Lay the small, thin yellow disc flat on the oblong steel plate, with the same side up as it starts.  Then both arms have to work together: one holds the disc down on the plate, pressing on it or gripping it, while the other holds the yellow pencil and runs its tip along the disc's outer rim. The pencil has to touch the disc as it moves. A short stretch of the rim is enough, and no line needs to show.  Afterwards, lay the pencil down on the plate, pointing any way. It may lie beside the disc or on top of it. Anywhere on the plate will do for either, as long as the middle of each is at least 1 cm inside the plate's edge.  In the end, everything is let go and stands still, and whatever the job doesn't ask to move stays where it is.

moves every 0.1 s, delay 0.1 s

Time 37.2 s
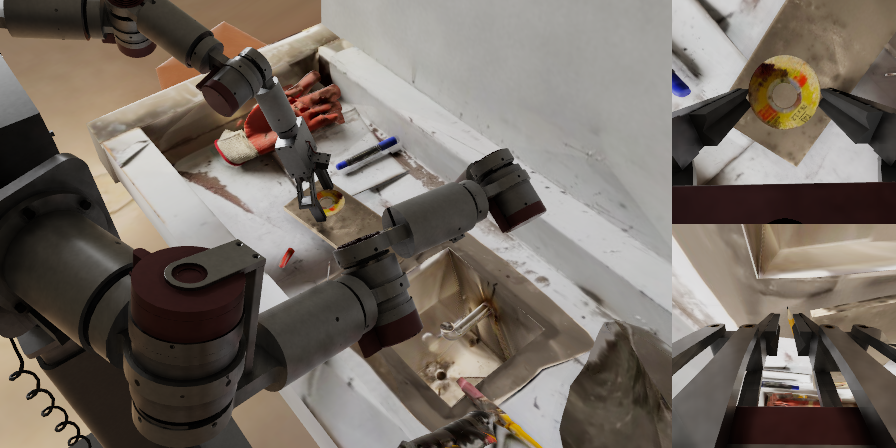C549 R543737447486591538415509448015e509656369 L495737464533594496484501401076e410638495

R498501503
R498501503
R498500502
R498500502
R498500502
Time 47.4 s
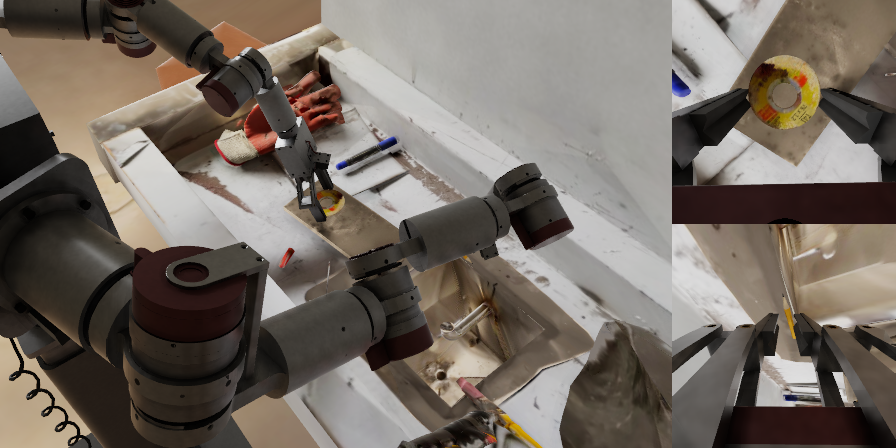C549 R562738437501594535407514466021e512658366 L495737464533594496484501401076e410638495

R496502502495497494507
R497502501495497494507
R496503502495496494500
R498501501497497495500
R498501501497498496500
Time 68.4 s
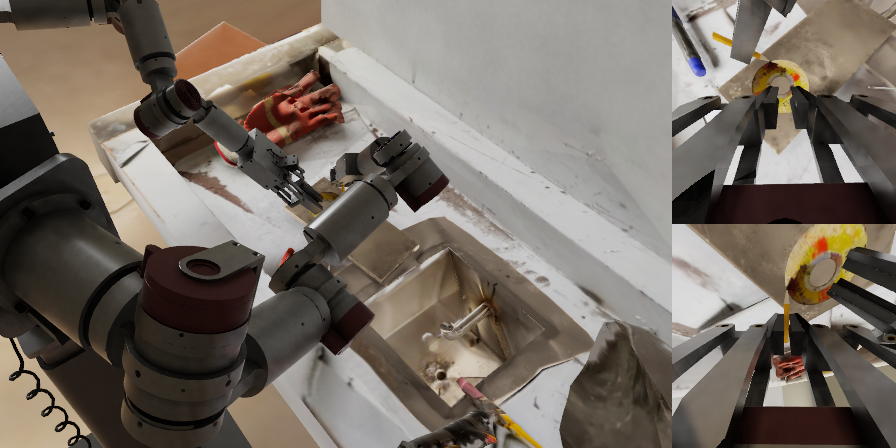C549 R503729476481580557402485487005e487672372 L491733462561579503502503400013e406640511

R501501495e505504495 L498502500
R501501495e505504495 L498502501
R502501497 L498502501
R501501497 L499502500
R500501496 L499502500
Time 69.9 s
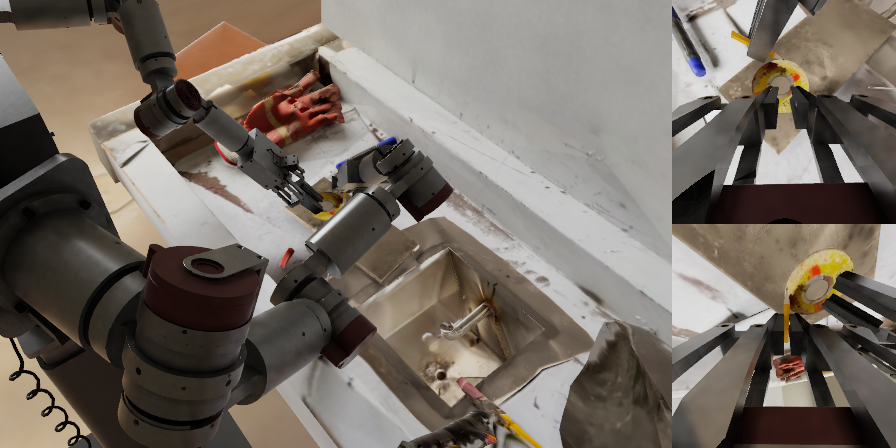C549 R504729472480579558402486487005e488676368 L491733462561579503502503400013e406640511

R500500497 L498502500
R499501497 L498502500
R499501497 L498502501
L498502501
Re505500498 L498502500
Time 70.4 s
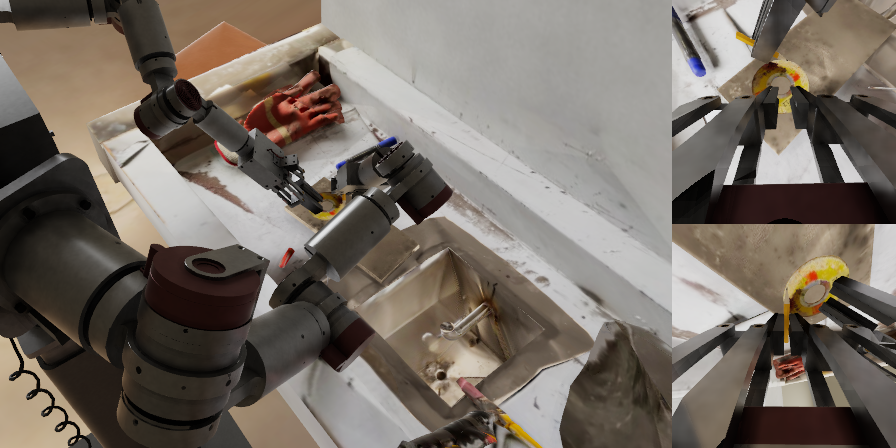C549 R503729471480579558402486487005e487676368 L491733462561579503502503400013e406640511

Re505500498 L498502500
L499502500
L499502500
L498502500
L498502500
L498502501
L498502501
R500500499 L499502500
R499500497 L499502500
R498500495 L498502500
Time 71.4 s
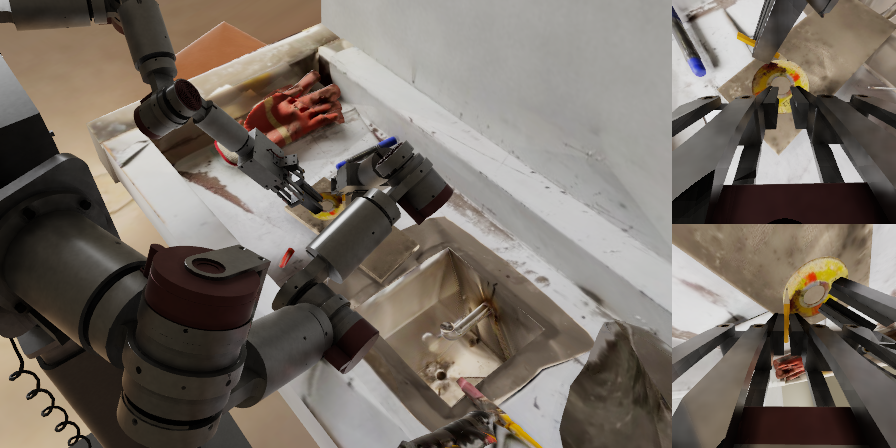C549 R503729470480579557402485487005e488677367 L491733462561579503502503400013e406640511

R497501494 L498502500
R496501494 L498502500
R496500494 L499502500
R499498493 L499502501
R502496493 L498502500
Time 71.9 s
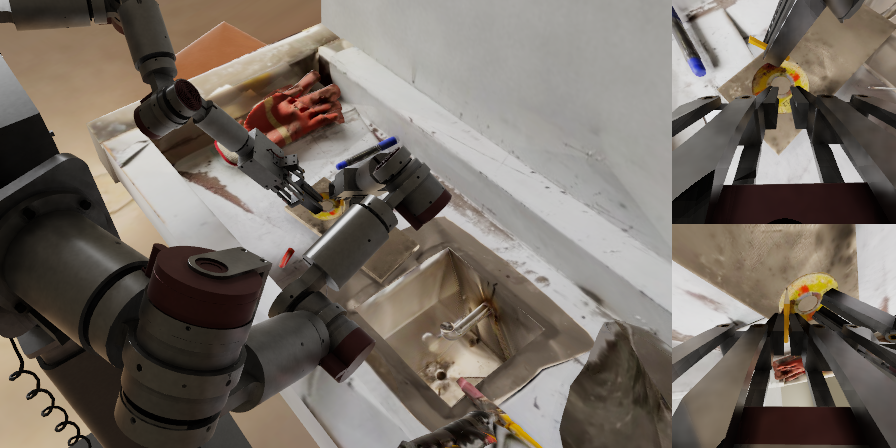C549 R502729466481580557402486487005e487679365 L491733462561579503502503400013e406640511

R503496493497498498495 L498501500
R504498492494496495495
R505499491491494492495 L499496501
R505500490489492490495 L498492500
R505499490488491489495 L498489501
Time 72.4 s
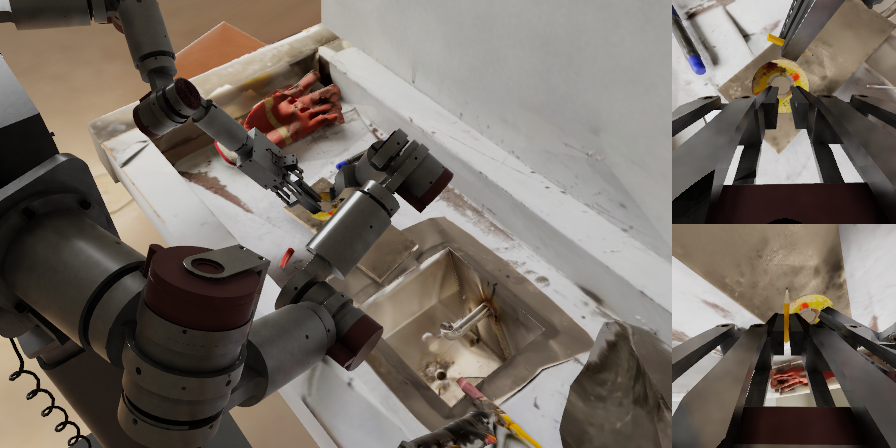C549 R504729462484587546402492481005e489676368 L489733462560580503502503400013e406639512

R506500490488491489495 L499487501
R504499494491493491495 L496487502500500500510
R503498496493495494495 L493488503500500500510
R502499496494495495495 L492489503500500500507
R502499496495495494495 L492490503
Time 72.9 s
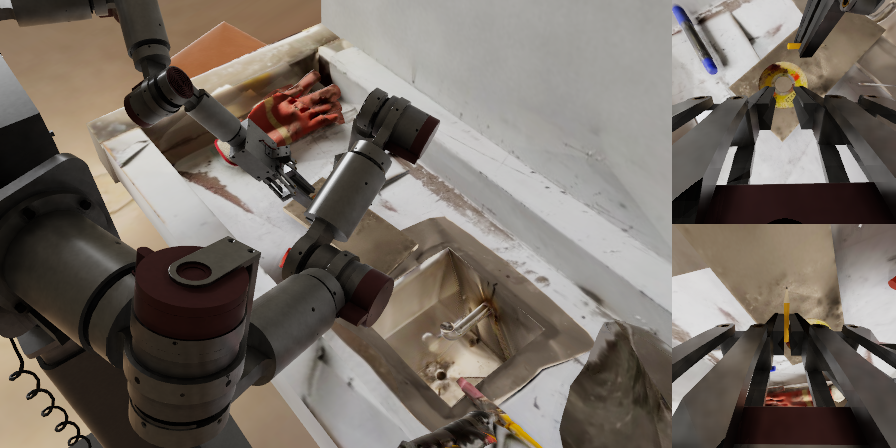C549 R506730457493596528405502469005e491667375 L486728463559581503502503400021e406636514

R502500496494495494495 L493490503500500499512
R502501496494496495495 L492490503500500499512
R502499496495496495495 L492490503500500500507
R501499496495496496495 L494490503
R500500498496497497495 L495492502
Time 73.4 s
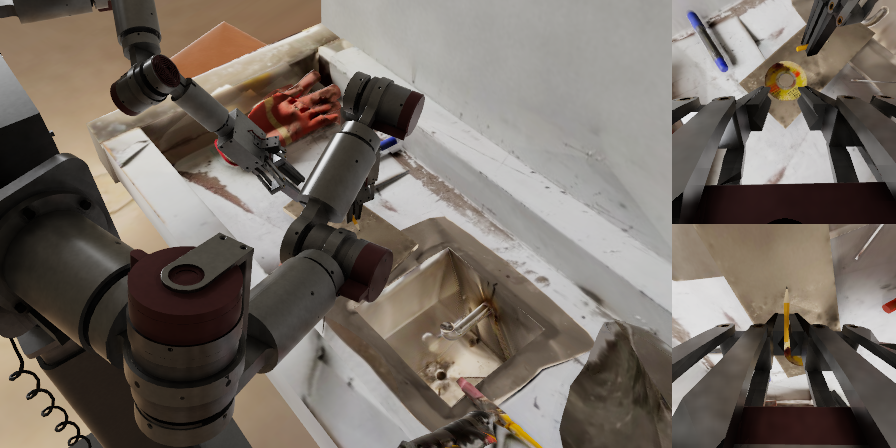C549 R507731453501599516409508460005e491662379 L481722464559580503502503400032e405633518

R501500499498498498495 L495494502500500500512
R501500499 L495494502500500500512
R500501498499499499495 L495493502500500500507
R500502498 L496494502
R500502499 L497495502
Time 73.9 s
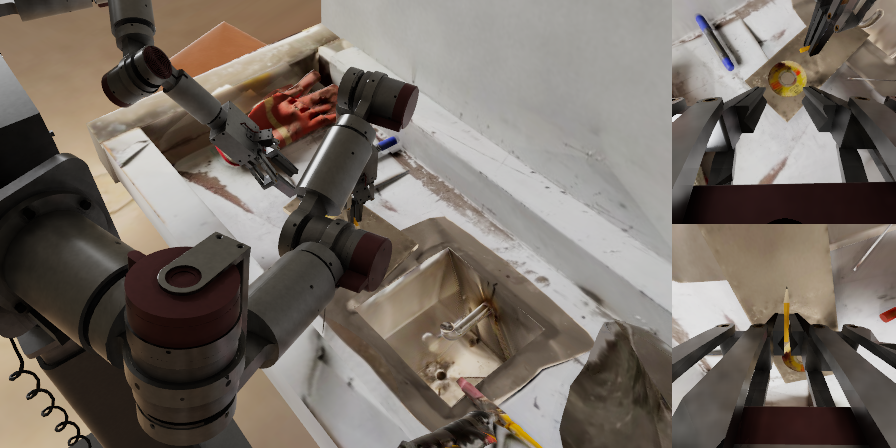C549 R508731453503599514410509457005e490660381 L479720465559581503501503400043e404631520

R500501499499500499495e494500502 L497495501
R500501499e494500502 L497495501
R499501499 L497496501
R500501499500499500495 L498497501
L499498501
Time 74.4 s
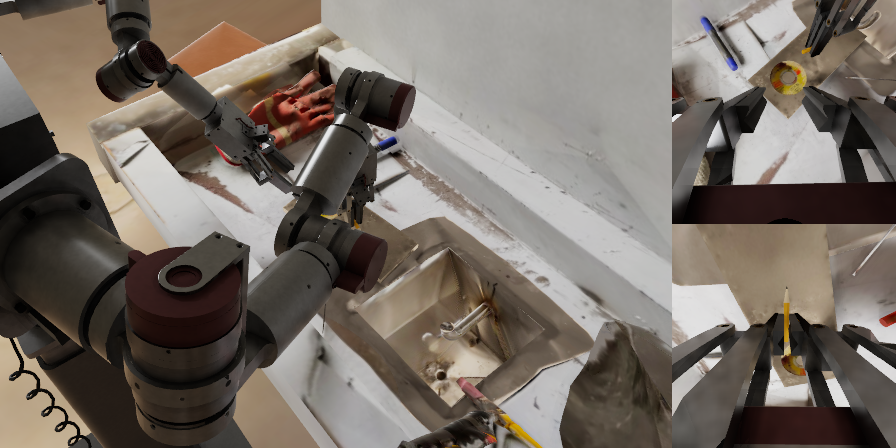C549 R508732452505599512411510456005e489660381 L477717465559581503501503400043e404630521

L499497501500499500507
R500501500 L498497501500499500507
L498497501500500499505
R500501499 L499498501
L499498501
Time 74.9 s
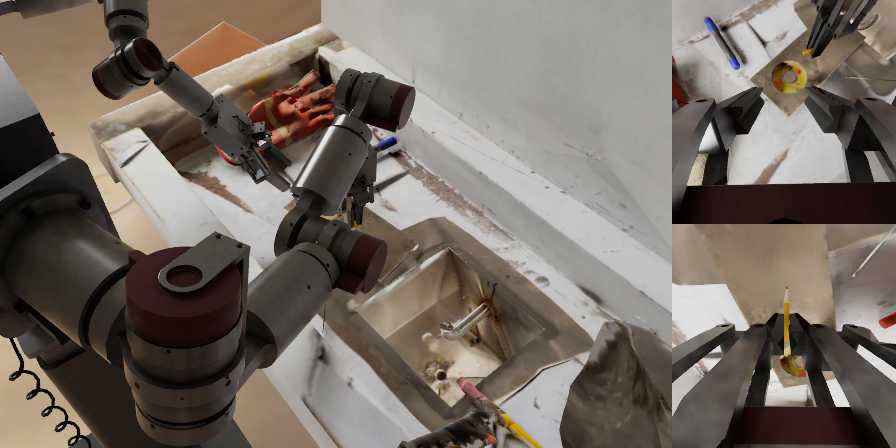C549 R508732452505599512411510456005e489660381 L476716466559580504502503400049e404629522

L499498500
R500501500 L499498501
L499498501
L499498501
R500500499 L498498501
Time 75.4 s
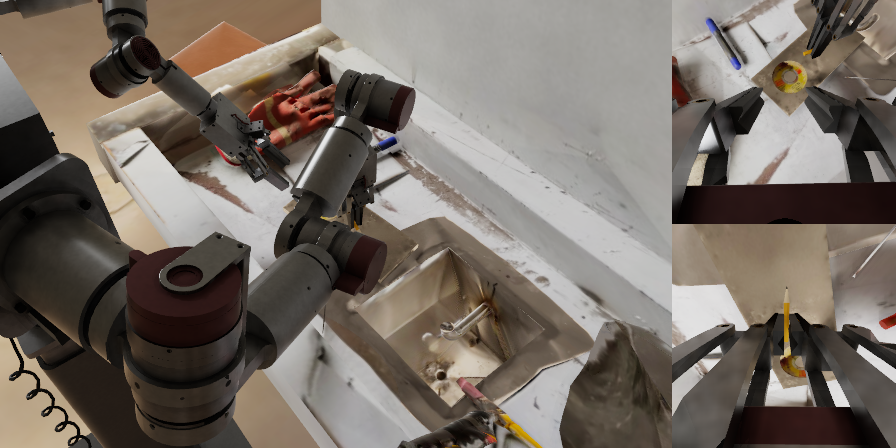C549 R508733451505599512411510456005e489661381 L475716466560580503502503400049e403629522

R500501499 L498497500
Re495500502 L499498500
Re495499502 L500498501
R498501500 L499498501
hold
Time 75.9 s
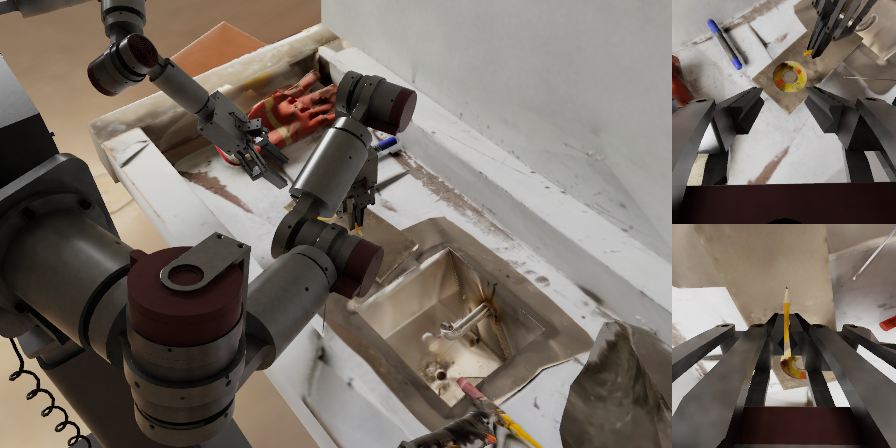C549 R508733451505599512411509456005e488661381 L474715466560580503502503400049e403629523

hold
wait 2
R500500500500500500514
hold
R500500500500500500510
hold
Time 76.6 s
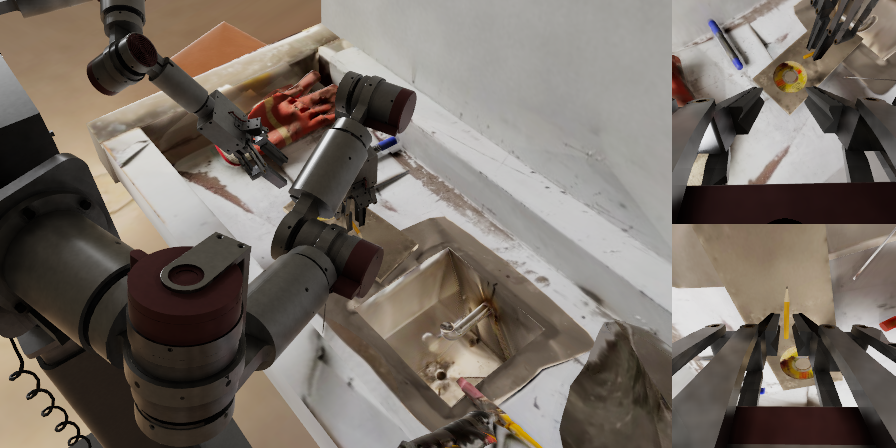C549 R508733451505599512411509456016e488661381 L474714466560580503502503400049e403628523

R500497500500500500507
R500493500500500500507
R501485498500500499508
R501478496500500499505
R502466489500500500517
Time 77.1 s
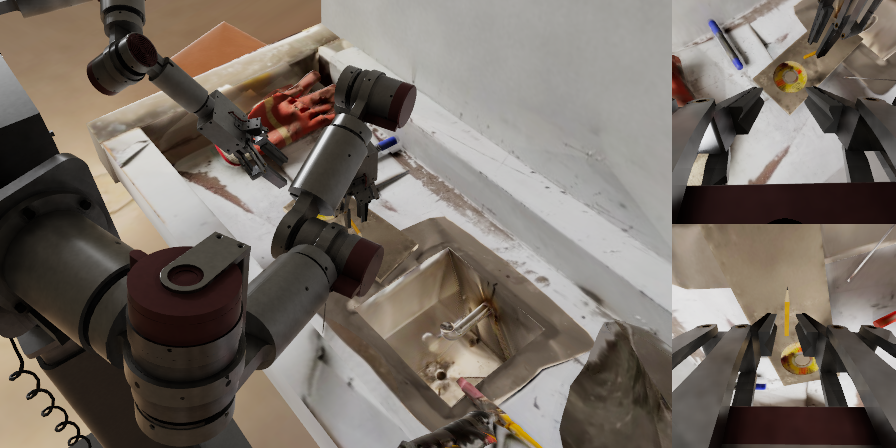C549 R508729450505599512411510456024e488661381 L474714466560580503502503400049e403628523

R503457481500500500516
R503462482500500500519
R502470485500500500511
R502484492500500500506
R501496499
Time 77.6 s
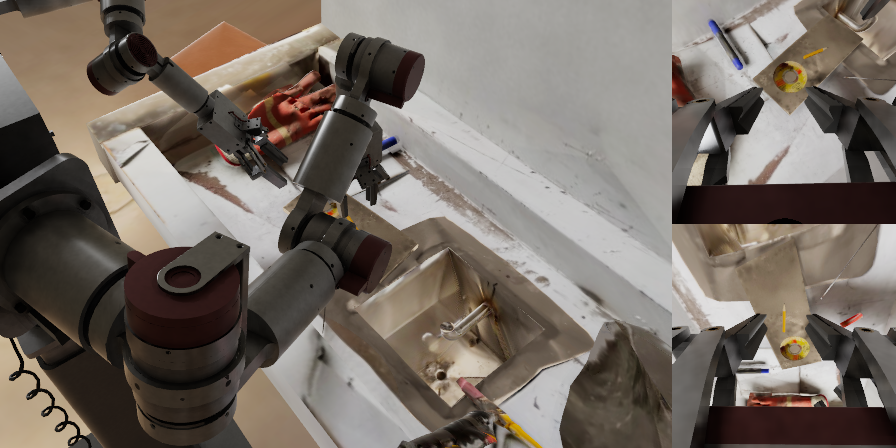C549 R509711442505599512411510456048e490659381 L474714466560580503502503400049e403628523

hold
hold
hold
hold
hold
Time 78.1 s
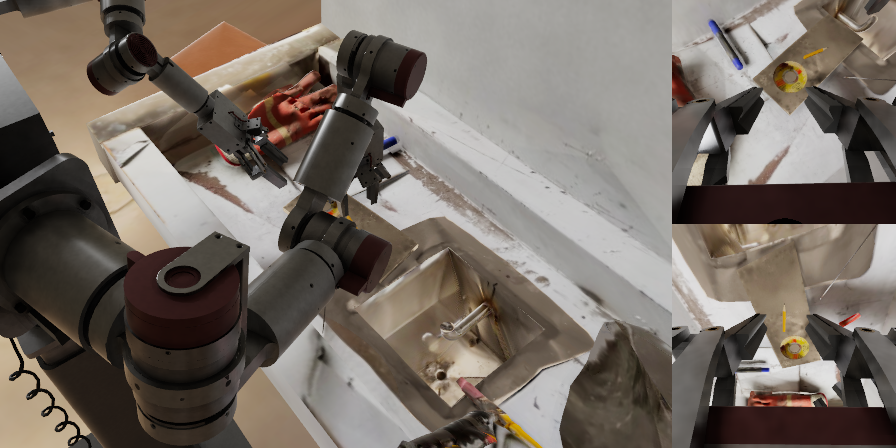C549 R509711442505599512411510456048e490658381 L474714466560580503502503400049e403628523

hold
hold
hold
hold
hold
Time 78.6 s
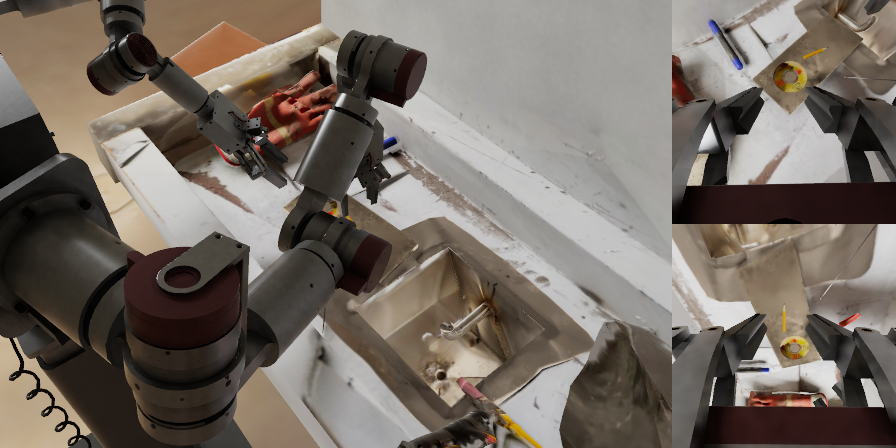C549 R509711442505599512411510456048e490658381 L474714466560580503502503400049e403628523

hold
hold
hold
hold
hold
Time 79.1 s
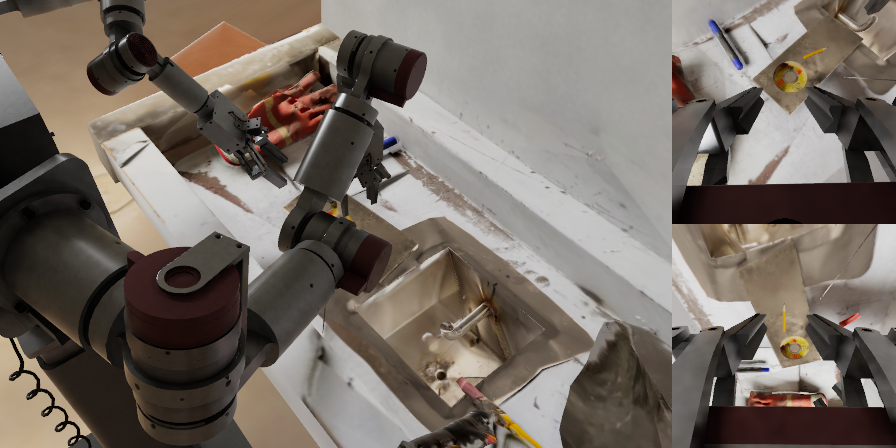C549 R509711442505599512411510456048e490658381 L474714466560580503502503400049e403628523

done
